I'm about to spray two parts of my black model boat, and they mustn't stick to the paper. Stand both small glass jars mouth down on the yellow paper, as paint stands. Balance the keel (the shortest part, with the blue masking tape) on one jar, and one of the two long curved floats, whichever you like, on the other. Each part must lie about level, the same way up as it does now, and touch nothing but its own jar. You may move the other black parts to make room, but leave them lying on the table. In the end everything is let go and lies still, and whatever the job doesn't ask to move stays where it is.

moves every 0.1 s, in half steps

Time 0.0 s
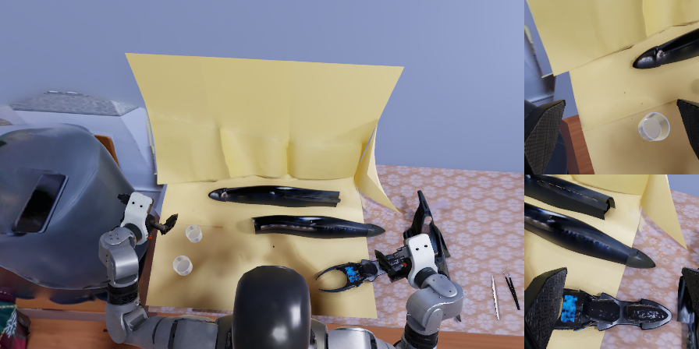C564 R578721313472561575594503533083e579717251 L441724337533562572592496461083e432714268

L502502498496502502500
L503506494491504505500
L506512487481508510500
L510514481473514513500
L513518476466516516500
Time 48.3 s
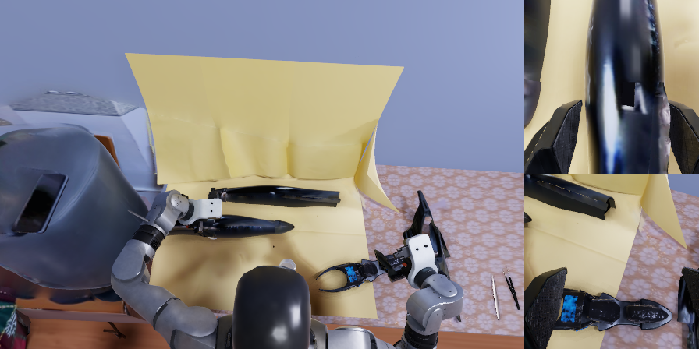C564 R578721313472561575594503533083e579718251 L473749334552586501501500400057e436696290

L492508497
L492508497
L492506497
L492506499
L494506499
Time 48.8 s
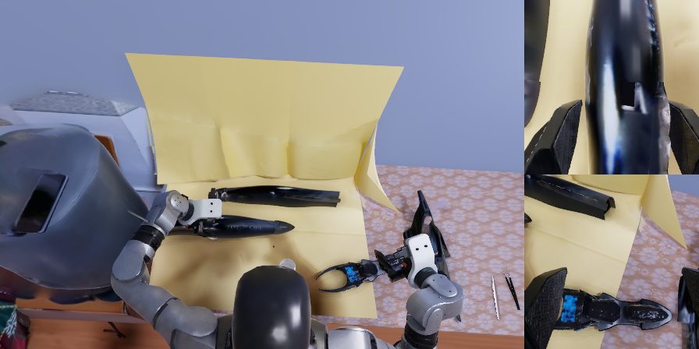C564 R578721313472561575594503533083e579718251 L472749334552586501501500400057e436696290

L494504499
L496504497
L496504497
L498504498
L498504498
L498504498
L500504498498500500524
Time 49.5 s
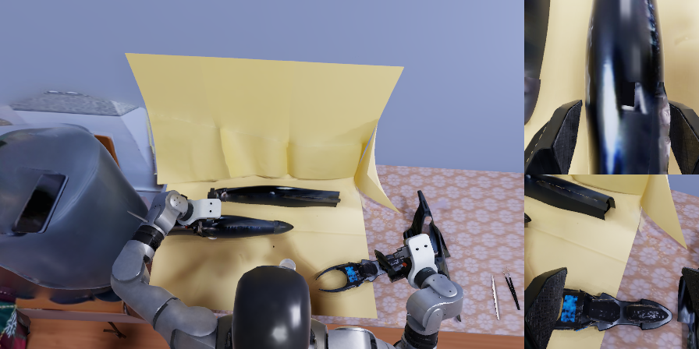C564 R578721313472561575594503533083e579718251 L472749334551586501501500400059e436696290

L500504498498500500524
L502502498498500500519
L508492503
L507492505
L507492505
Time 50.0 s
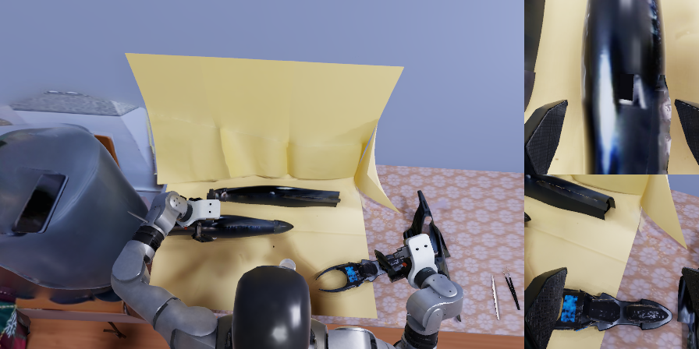C564 R578721313472561575594503533083e579717251 L471750333550587500502499400079e436696290

L504494503
R500504500498494500500 L500482502502500498500
R500506498498490498500 L496468500
R498514496494478497500 L492442499501498488500
R493518495491468495500 L488426499502498480500
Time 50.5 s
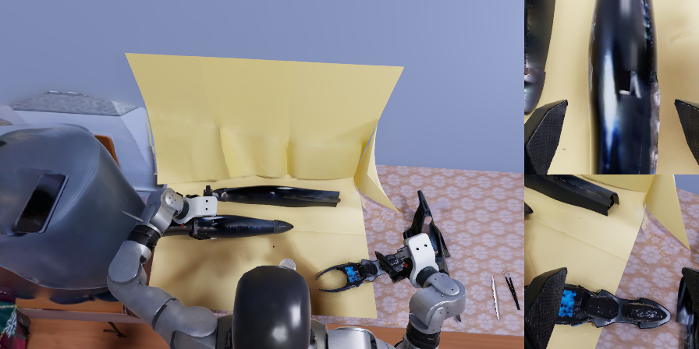C564 R578722313468563571592502540083e580717250 L469744333552585501503499400079e435694289

R496514497494474497500e514476484 L494444499502498482500
R494518497493470495500e516470482 L494450497504492479500
R492520497493462495500 L487450492503482477500
R492524497493456495500 L484452484503470477500
R493528495491454495500 L491462479503464477500
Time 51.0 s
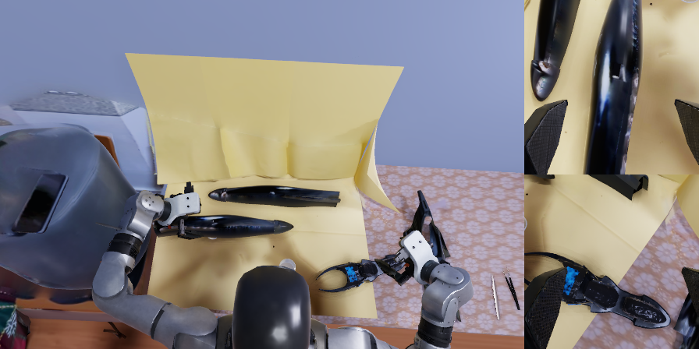C564 R577727312455568558580501560083e582712249 L465734332562578508513500401079e431689282

R493530493491454493500e517466508 L495468478504460481500
R493532493493454491500e517464510 L495468478506458481500
R491534491495454491500 L496468480504460483500
R491536493497454492500 L496472480504462481500
R493536493497454490500 L498480486502470486500
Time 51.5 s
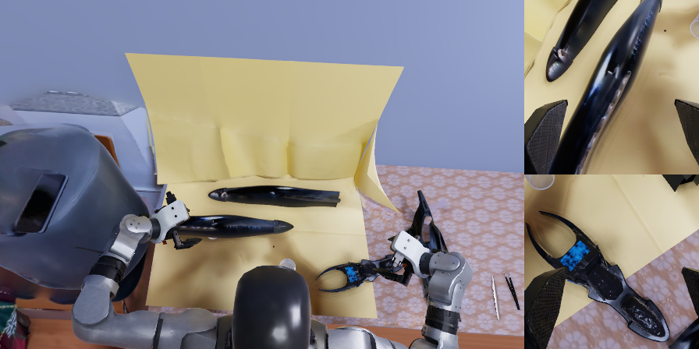C564 R576734310443574536554501584083e585707252 L462727327564571531543501410079e428679269

R499540492494454487500e508480529 L499490488501478490500
R501542490494454485500e508478531 L501496494499488492500
R497540488494454487500 L498502496498494496500
R493538491495456491500 L498504498
R499536488495456489500 L496504498
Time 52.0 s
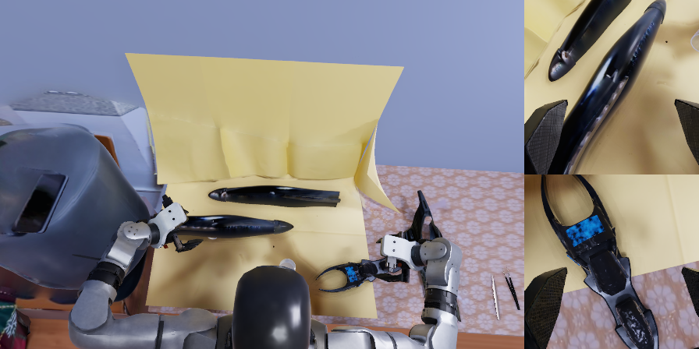C564 R575744308443582510518500598083e586704260 L462725326564567537550500413079e429675266

R503526490495472491500 L496504497
R499522490497472494500 L496504498
R497516494501468494500 L496504498
R500510498503474494500 L496502498
R501512494501476494500 L498502500
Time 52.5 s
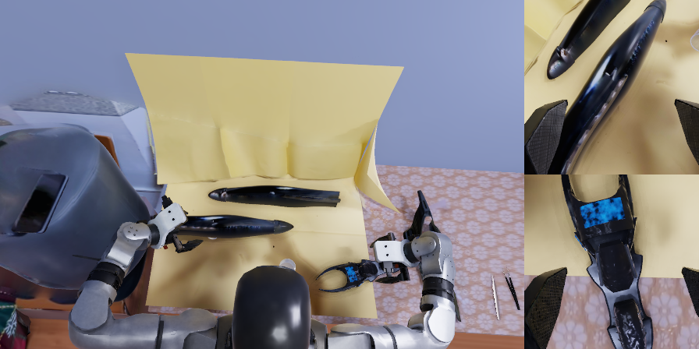C564 R574749306448585496495502600083e586702266 L462726325564567537551499414079e429675266

R502510498501478494500
R502510500501476494500
R502510498501482494500
R502510496501482494500
R502510498501480494500
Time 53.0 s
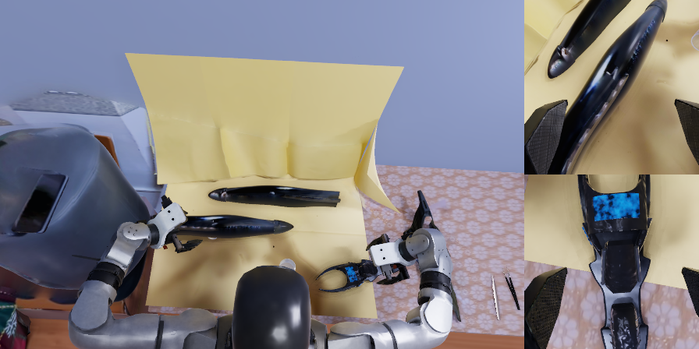C564 R574751306452587489481502598083e585701269 L462726325564568537551499414079e429675266

R502506502502482496500
R502504502502490498500
hold
R498496504
R498496504
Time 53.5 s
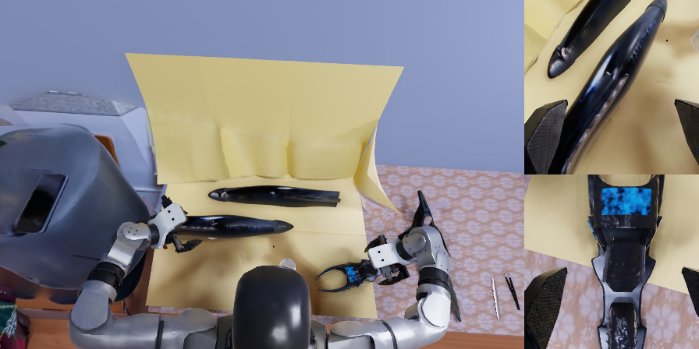C564 R574752305456589485472503596083e584701271 L462726325564568537551499414079e429675266

R499496506
R501496506
R500496504
R498496502
hold
hold
